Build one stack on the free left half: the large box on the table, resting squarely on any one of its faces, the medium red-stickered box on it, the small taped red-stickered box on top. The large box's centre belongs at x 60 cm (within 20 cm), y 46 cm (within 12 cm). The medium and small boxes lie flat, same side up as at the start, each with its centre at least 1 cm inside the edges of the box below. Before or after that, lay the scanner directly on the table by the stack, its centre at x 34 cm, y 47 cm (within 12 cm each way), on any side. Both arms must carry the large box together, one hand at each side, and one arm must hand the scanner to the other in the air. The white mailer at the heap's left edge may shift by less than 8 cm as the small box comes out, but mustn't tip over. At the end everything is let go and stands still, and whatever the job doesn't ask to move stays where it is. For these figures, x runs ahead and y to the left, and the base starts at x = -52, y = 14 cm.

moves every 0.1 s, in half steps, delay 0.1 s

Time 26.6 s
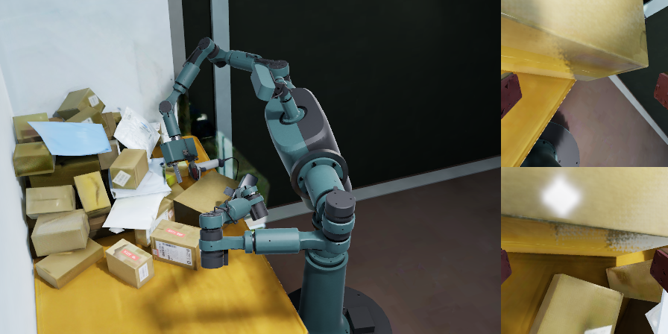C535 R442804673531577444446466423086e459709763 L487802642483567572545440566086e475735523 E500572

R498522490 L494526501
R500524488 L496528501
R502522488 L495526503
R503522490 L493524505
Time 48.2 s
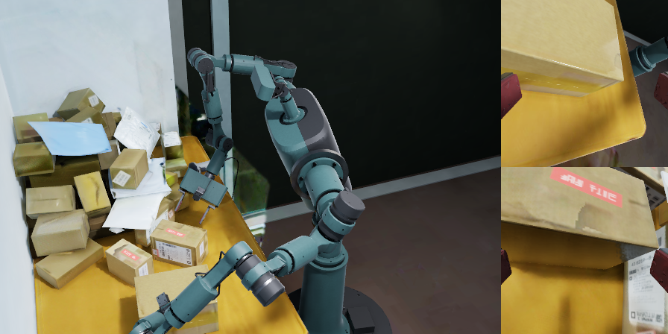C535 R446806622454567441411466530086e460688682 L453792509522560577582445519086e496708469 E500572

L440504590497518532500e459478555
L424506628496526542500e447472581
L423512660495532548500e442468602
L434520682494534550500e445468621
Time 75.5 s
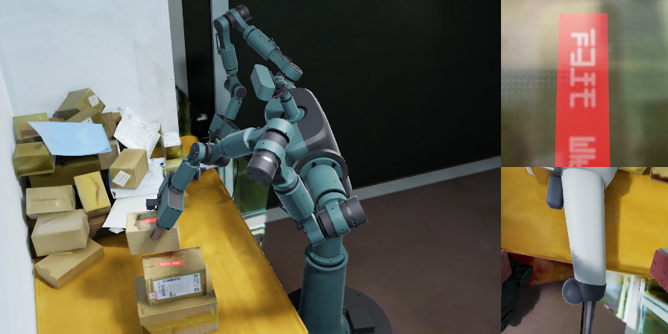C535 R461818742461589476448500586086e476682762 L435756547453588497486495599075e516656508 E500572

L555500445491482503490e551474512
L519498481498494502490e519490505
L503500496
L500500500
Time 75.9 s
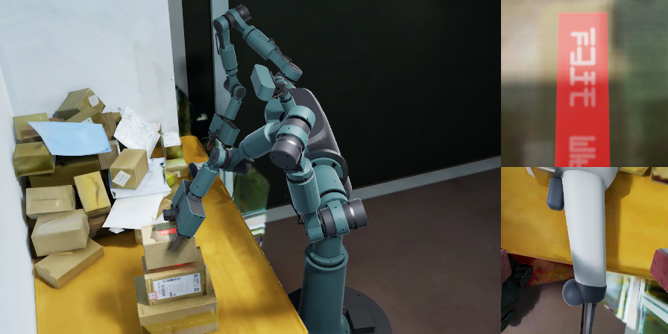C535 R460818742461589476448500585086e476682762 L444756537452587488475499597075e526650510 E500572

hold
hold
L500512500
L502524500
L502522500
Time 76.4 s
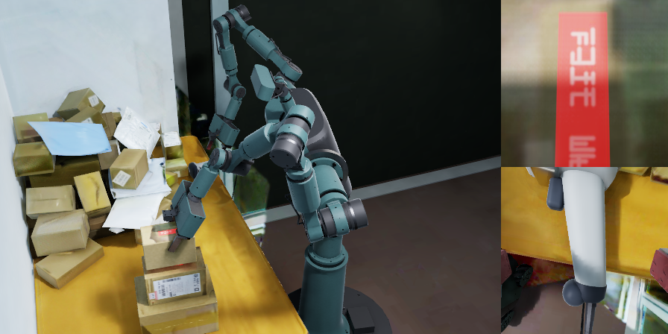C535 R460818742461589476448500585086e476682762 L444758537451587489475499597075e525650512 E500572

L500516500
L498510500
L500508500
L500506500
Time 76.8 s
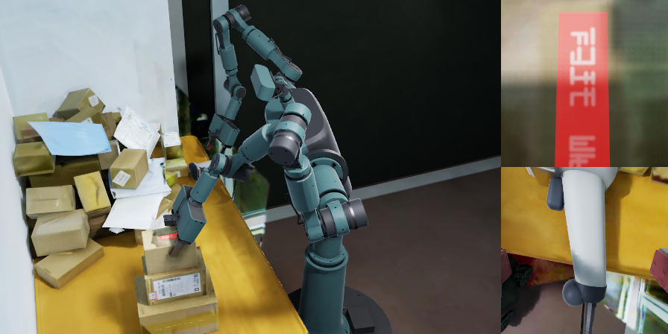C535 R460818742461589476448500585086e476682762 L444761537452587488475499597075e524650514 E500572

L500504500
L500502500500500500514
L500500500500500500512
L500500500500500500505
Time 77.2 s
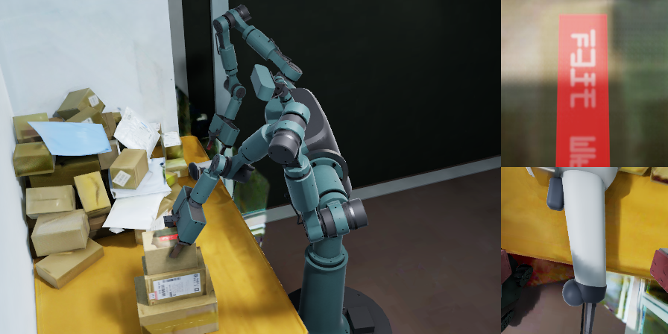C535 R460818742461589476448500585086e476682762 L444761537452587488475499597086e524650515 E500572

hold
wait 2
L504492501
L510482501
L512476504
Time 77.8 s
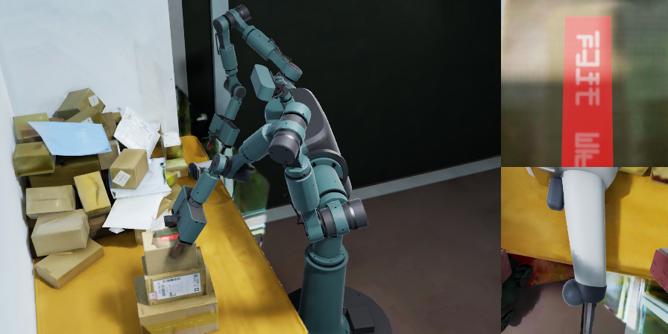C535 R460818742461589476448500585086e476682762 L445760537452587488475499597086e525650514 E500572

L512474504
L510476503
L510476503
L510476501
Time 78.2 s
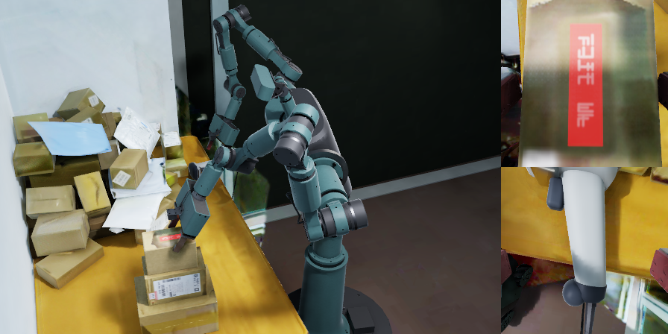C535 R460818742461589476448500585086e476682762 L447755538452587488475499597086e528649511 E500572

L510474501
L510474503
L506486503
hold
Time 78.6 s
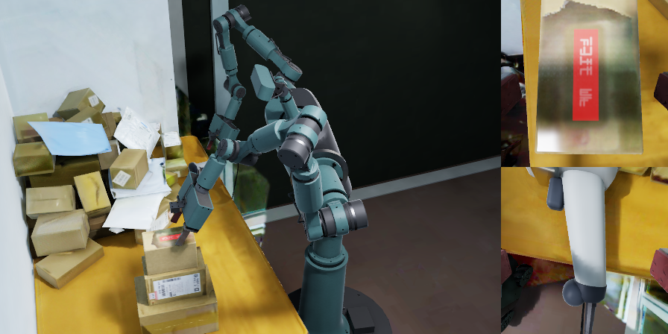C535 R460818742461589476448500585086e476682762 L449750538452587488475499597086e532648508 E500572

hold
hold
R499508504500496500484
R497518508500494500484
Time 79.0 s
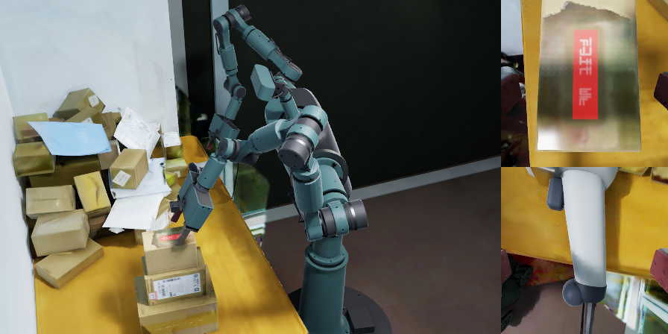C535 R460818742461589476447500585081e476682762 L449750538452587488475499597086e532648508 E500572

R499522508500494498494
R499522506500494498500
R497522504500494500500
R499522504500494500500
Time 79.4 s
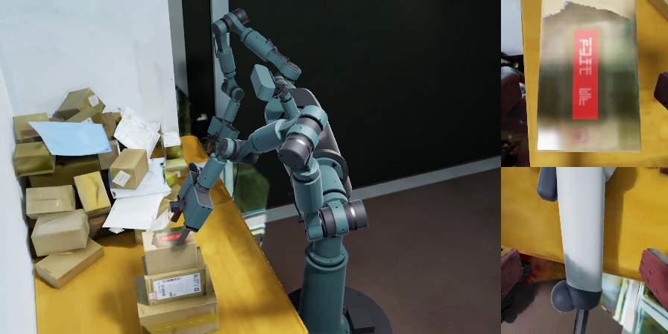C535 R460823743463589474443500582072e474686763 L449750538452587488475499597086e532648508 E500572

R500522502
R500524500
R498524500
R498524498
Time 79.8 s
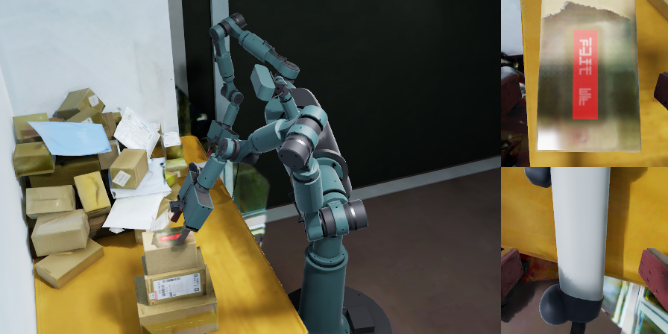C535 R459828743464589473442501581071e472692765 L449750538452587488475499597086e532648508 E500572

R498522498
R500522500
R500512500500500500460
R502504500500500500460
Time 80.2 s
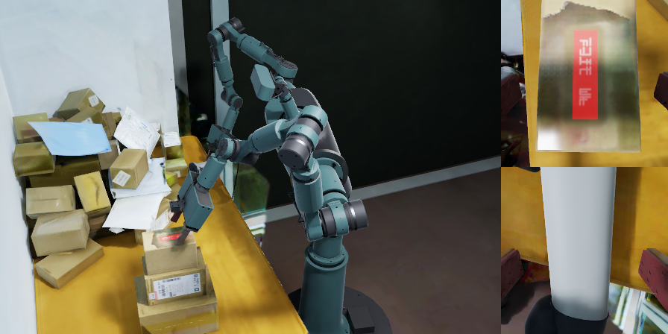C535 R459833743464589473442501581057e470696766 L449750538452587488475499597086e532648508 E500572

R500500500500500500460
R500500500500500500461
R500500500500500500466
R500500500500500500466
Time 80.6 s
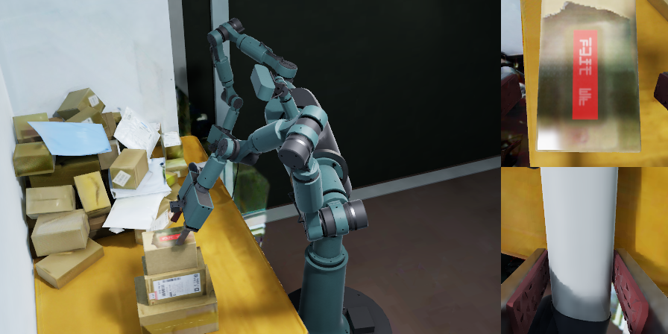C535 R459833743464589473442501581035e469697766 L449750538452587488475499597086e532648508 E500572

R500500500500500500466
R502490502
R505480505
R507476505
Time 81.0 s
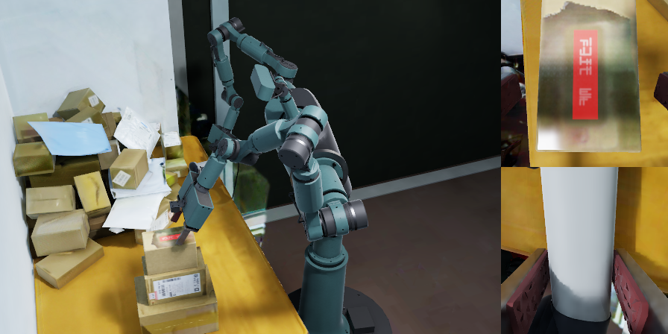C535 R460832744464590474442501581035e470696766 L449750538452587488475499597086e532648508 E500572

R507474505
R507474505
R505474505
R505474505
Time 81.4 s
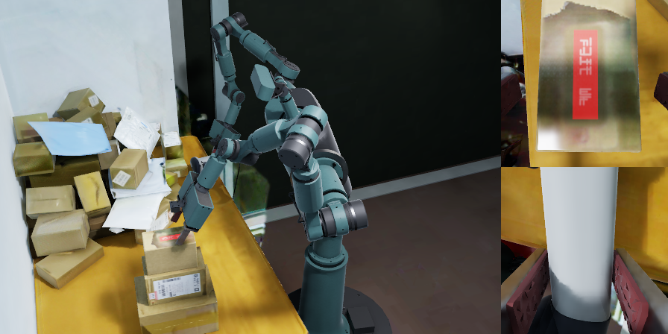C535 R462826745464589473442501581035e473689765 L449750538452587488475499597086e532648508 E500572

R507474507
R504484503
hold
hold
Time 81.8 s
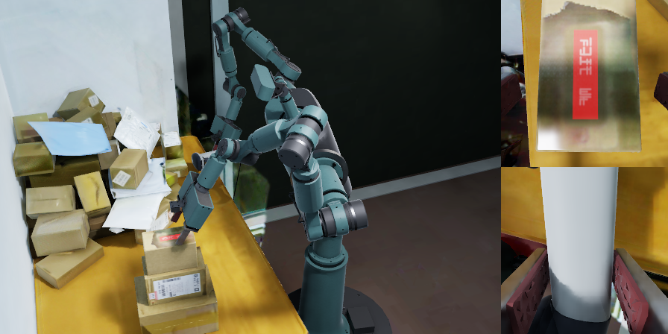C535 R463822746464590474442501581035e475686764 L449750538452587488475499597086e532648508 E500572

hold
R505498481498498500490e496502497
R519494428492490499490e480506485
R538486368484480498490e462514468
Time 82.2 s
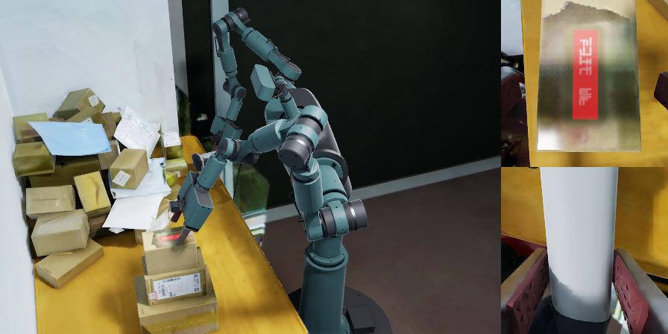C535 R464822741464589471440502580035e474686763 L449750538452587488475499597086e532648508 E500572

R561476325478474497490e448520454
R579464310477472494490e443528445
R588454319479474493490e446530441
R584448343481478493490e451532446
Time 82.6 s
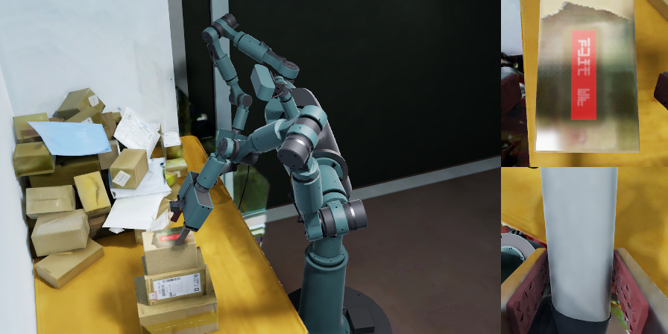C535 R477815705474584452426515566035e464690754 L449750539452587488475499597086e532648508 E500572

R572454381485484492490e464530458
R547470430491490495490e478520474
R518488474e492510489
R505498497
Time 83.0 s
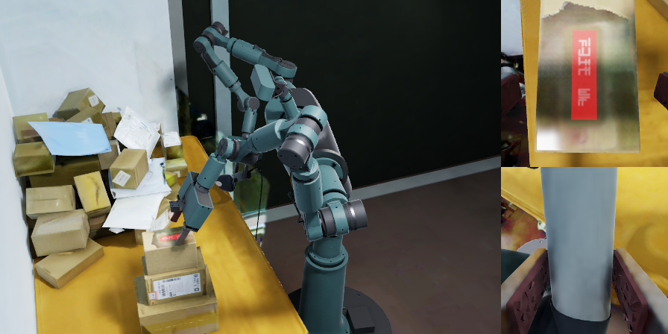C535 R490807683483579442420523556035e457695746 L449750539452587488475499597086e532648508 E500572

hold
hold
hold
hold
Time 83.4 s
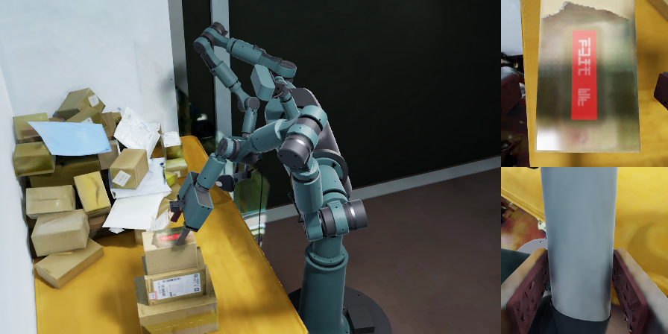C535 R490807683483579442420523556035e457695745 L449750539452587488475499597086e532648508 E500572

R496504499502498500490e497498493
R489518494506488503490e490492472
R474532484511476508490e484488445
R460542470515466510490e482480418
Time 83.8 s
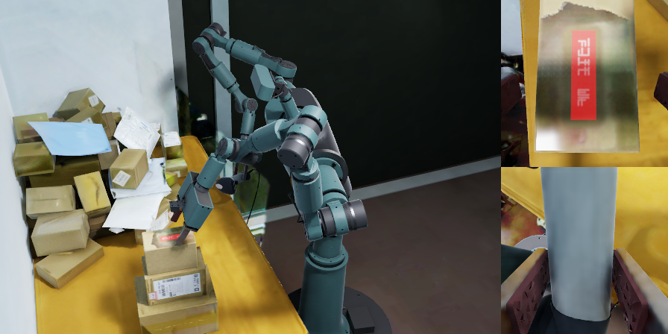C535 R488809682485581443416520551035e456694741 L449750539452587488475499597086e532648508 E500572

R445544449518460513490e483474396
R433540421518460515490e489472381
R431528391516462516490e499474370
R444512358514462514490e512476364
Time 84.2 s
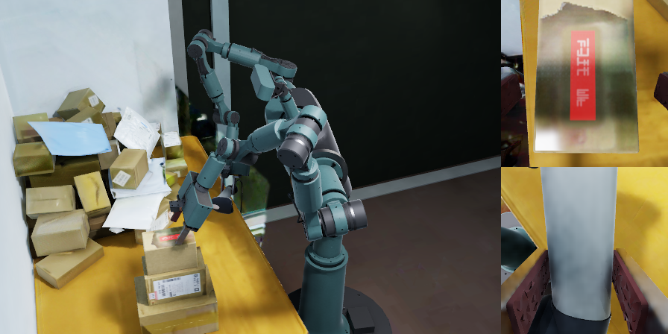C535 R476819668492587451404507526035e453690719 L449750539452587488475499597086e531648508 E500572

R464496329508466513490e524478364
R500484318505470509490e533484371
R533472317504474503490e541488385
R557466333502478498490e543490399
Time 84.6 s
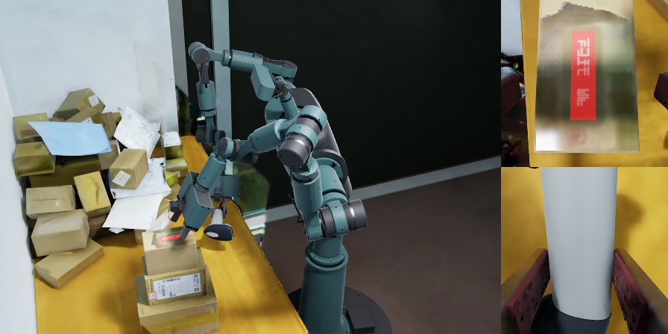C535 R473816627498589455400498500035e459685689 L449750539452587488475499597086e532648508 E500572

R567466364501484496490e540494421
R563474400499488496490e533498442
R541484441498492498490e519500468
R515494478e508500489
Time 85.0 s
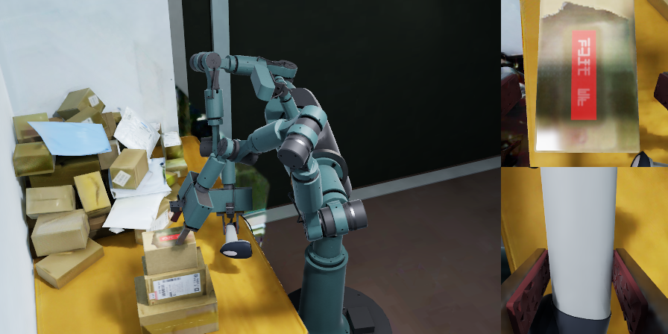C535 R484811606505589455400501491035e466684676 L449750539452587488475499597086e532648508 E500572

R503498496
hold
hold
hold
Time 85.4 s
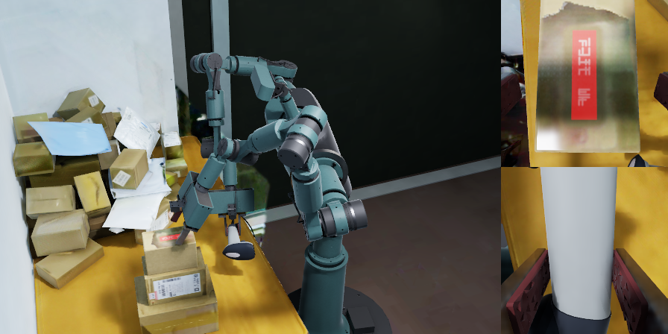C535 R485810604505589455400501490035e467684674 L449750539452587488475499597086e532648508 E500572

hold
L500500512496510499500e496502501
L499496546486536502500e487504506
L499492587473564504500e478506513
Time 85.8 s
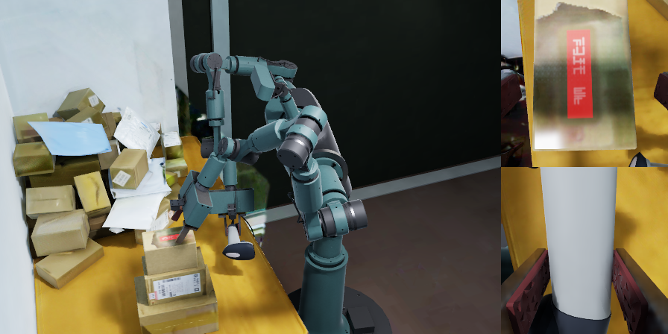C535 R485810604505589455400501490035e467684674 L449749541451586489482502598086e531649508 E500572

L508490612467580505500e471510516
L517492620469582505500e472510514
L521492604475568506500e474510512
L516494569485544506500e483506508
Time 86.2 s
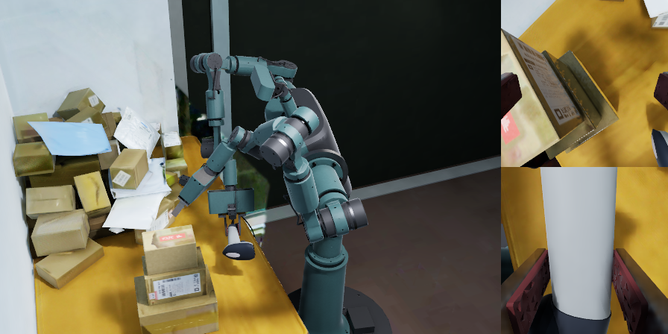C535 R485810604505589455400501490035e467684674 L451747564444583501538525589086e526650510 E500572

L506498525495516503500e493502503
L501500504
hold
hold
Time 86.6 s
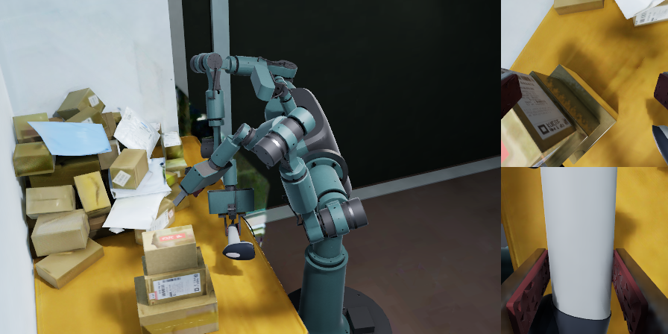C535 R485810604505589455400501490035e467684674 L452746571442581505548530582086e524651511 E500572

hold
hold
hold
L501512504498506498500e490506499
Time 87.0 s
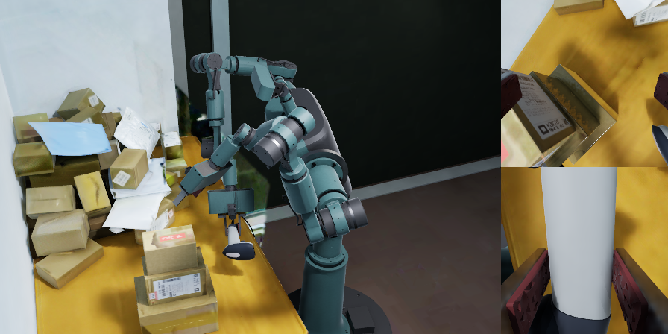C535 R485810604505589455400501490035e467684674 L452746571442581505548530582086e523652511 E500572

L502546512497520491500e463520490
L510588526496538483500e430540479
L531624537497556477500e407562472
L560644547502566474500e398580467
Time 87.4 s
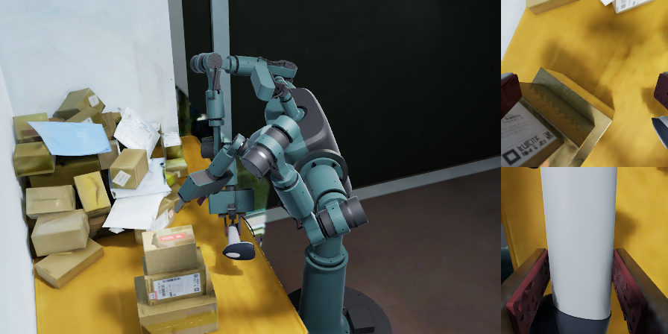C535 R485810604505589455400501490035e467684674 L455763576454587518572525564086e511660508 E500572

L589646556508570473500e398596467
L613634555514568472500e410602468
L620608548518558474500e427598473
L605572540517546480500e449580478
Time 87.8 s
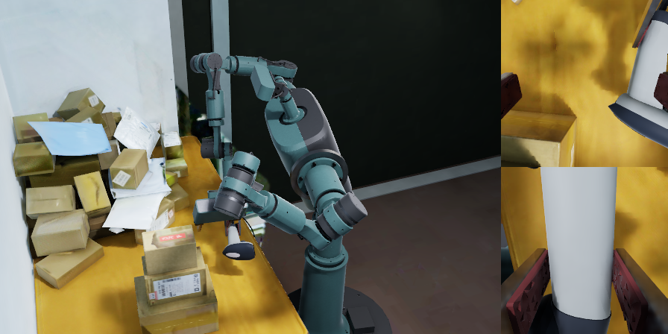C535 R485810604505589455400501490035e467684674 L477791588486590542597505522086e494677502 E500572

L567540522512528488500e472552488
L527514508505510495500e489520494
L506502503
hold
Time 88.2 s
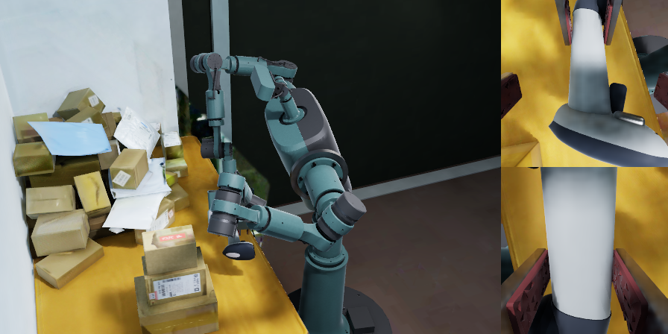C535 R485810604505589455400501490035e466684674 L486796590496588547600499509086e489686499 E500572

hold
hold
L500510502500500500491
L499522506500500500491
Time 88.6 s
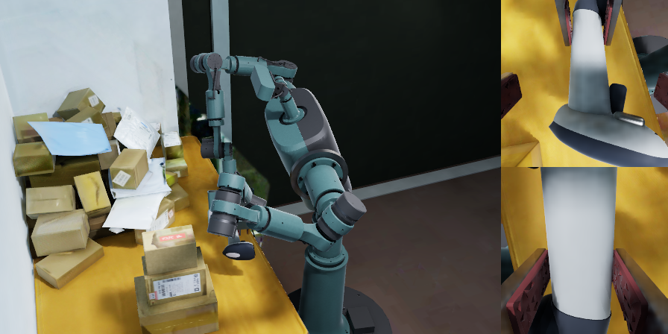C535 R485810604505589455400501490035e466684674 L486796590496588547600499509083e488687499 E500572

L501526508
L503526509
L502524510
L500524510
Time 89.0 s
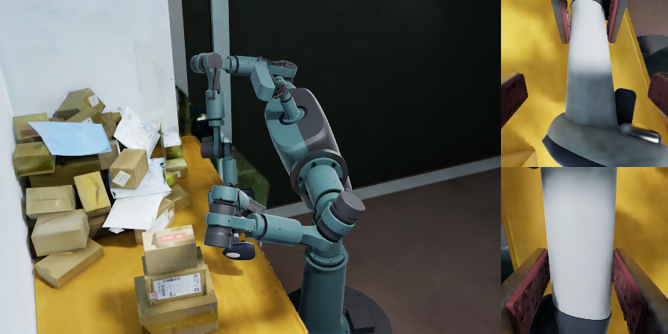C535 R485810604505589455400501490035e466684674 L486802592496588547600499510078e484695499 E500572

L500524510
L502524512
L502524512
L500522512
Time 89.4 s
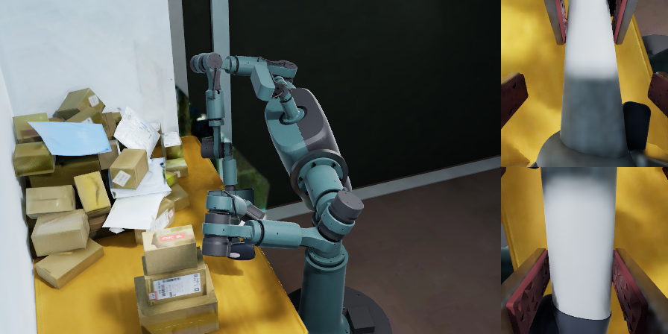C535 R485810604505589455400501490035e466684674 L486806594496588547600499509078e482701499 E500572

L499514508
L502504502500500500460
L500500500500500500460
L500500500500500500460
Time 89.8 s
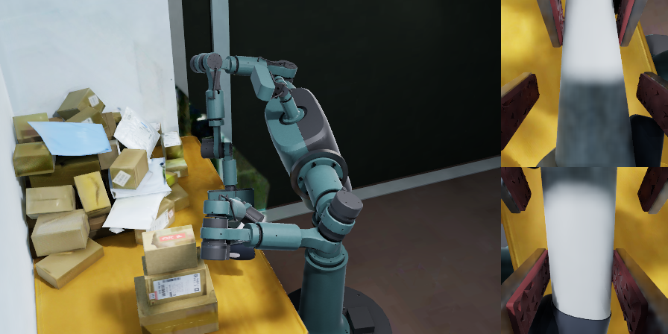C535 R485810604505589455400501490035e466684674 L486809596496588547600499509054e480705500 E500572

L500500500500500500460
L500500500500500500461
L500498500500500500461
L500500500500500500461
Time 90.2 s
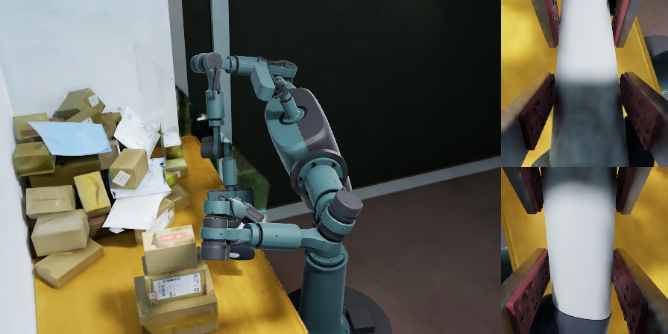C535 R485810604505589455400501490035e466684674 L486809596497588547600499510039e480705500 E500572

R500500500500500500526
R500500500500500500526
R500500500500500500520
hold
hold
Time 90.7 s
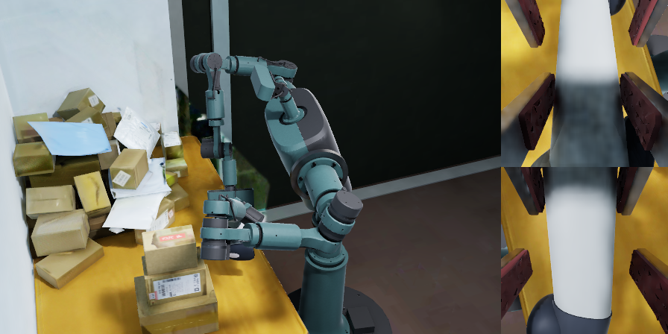C535 R485810604505589455400501490060e466684674 L486809596497588547600499510039e480705500 E500572

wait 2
R499490504500500500509
R499482506500500500509
R499482506
R499484506
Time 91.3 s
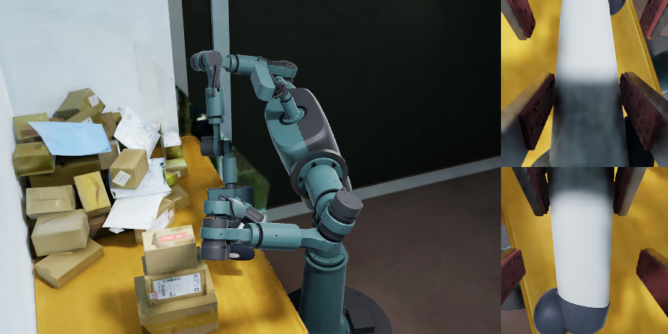C535 R485808605505589455400501491069e466683676 L486809596497588547600499510039e480705500 E500572

R499486506
R499488504
R500490502
R500490502500500500517
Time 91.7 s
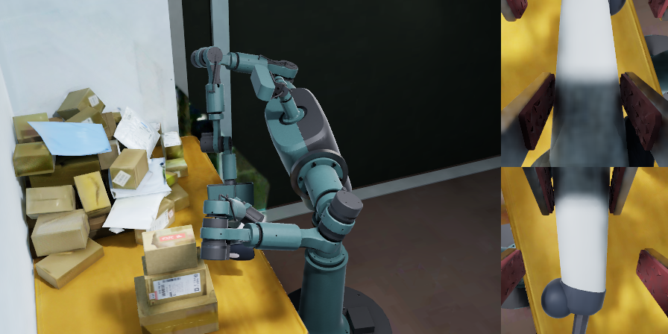C535 R485805606505589455400501491069e467680678 L486809596497588547600499510039e480705500 E500572

R499490504500500500517
R499490504500500500505
R499492504
R500492502
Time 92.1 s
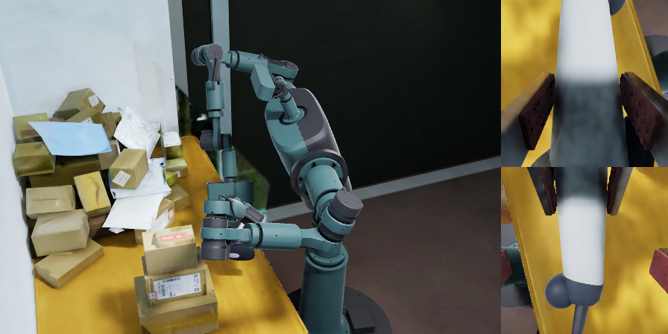C535 R485803606505589455400501491086e467679679 L486809596497588547600499510039e480705500 E500572

R500494502
R500494502
R500494502
R500494502
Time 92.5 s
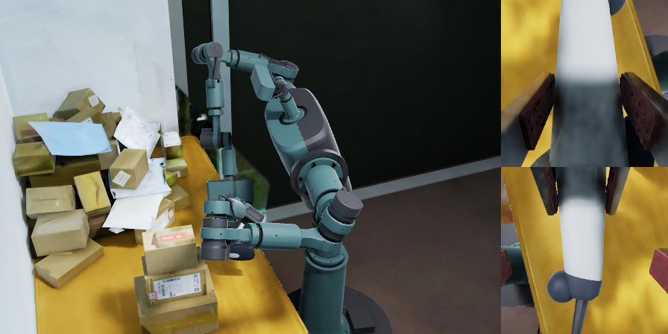C535 R485802607505589455400501491086e467678681 L486809596497588547600499510039e480705500 E500572

R500496502
R500496502
R500494502
R500494500
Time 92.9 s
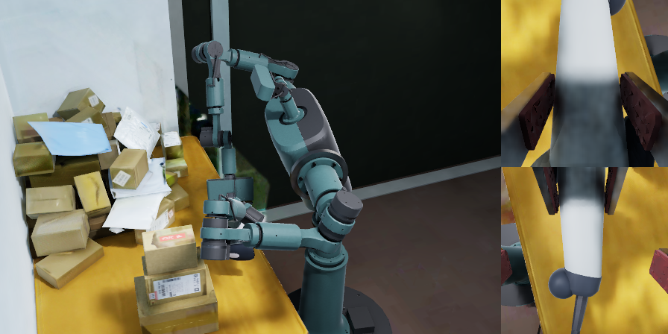C535 R485801607505589455400501491086e467677681 L486809596497588547600499510039e480705500 E500572

R500496500
R500496502
R500496502
R500496502
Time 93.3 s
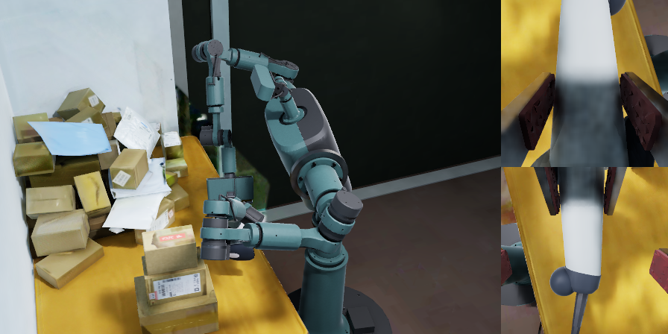C535 R485800608505589455400501491086e467677682 L486809596497588547600499510039e480705500 E500572

R502496502
hold
hold
hold
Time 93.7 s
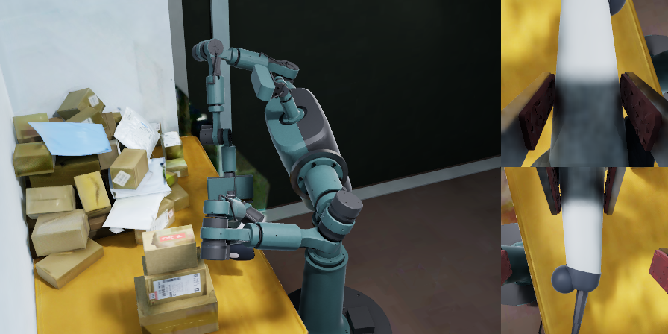C535 R485799608505589455400501491086e467676683 L486809596497588547600499510039e480706500 E500572

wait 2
L501500496e501506492
L502504486502502500490e505524468
L504508470504504501490e511546441
L509516455504506501490e522566418
L513524441504506501490e537582402
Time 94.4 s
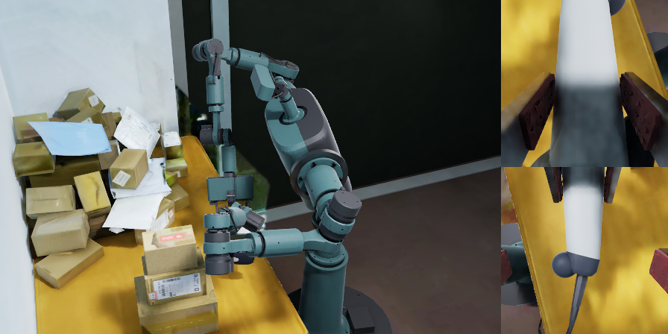C535 R485799608505589455400501491086e467676683 L486810591497587549600500506039e482712491 E500572

L520532430504504501490e552590396
L530540423500504500490e568590399
L534542418498506498490e578582408
L542542419497504495490e585570418
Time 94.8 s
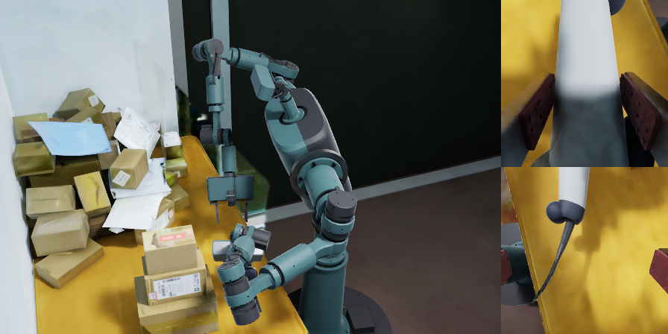C535 R485799608505589455400501491086e467676683 L492818574499587550600501499039e496731469 E500572

L543538429496502497490e580554435
L538530445496504497490e565538455
L523516465e542520474
L508506487e516508490
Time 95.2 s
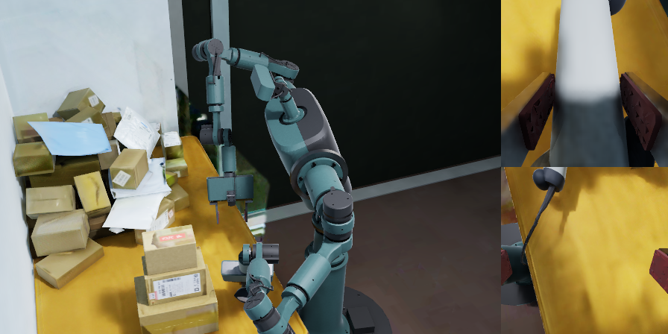C535 R485799608505589455400501491086e467676683 L499824563502588547600500497039e508740459 E500572

hold
hold
hold
hold
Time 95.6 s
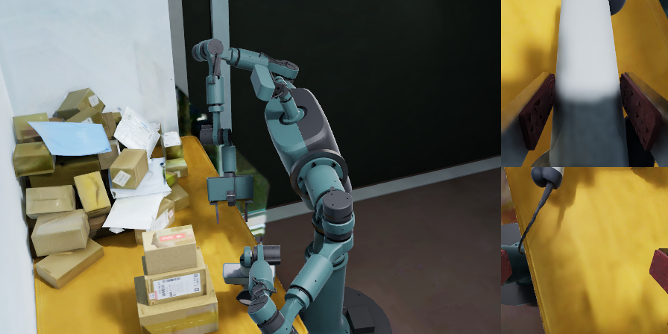C535 R485799608505589455400501491086e467676683 L500825562502588547600499497039e510741457 E500572

hold
L500510500
L500522500
L502522500
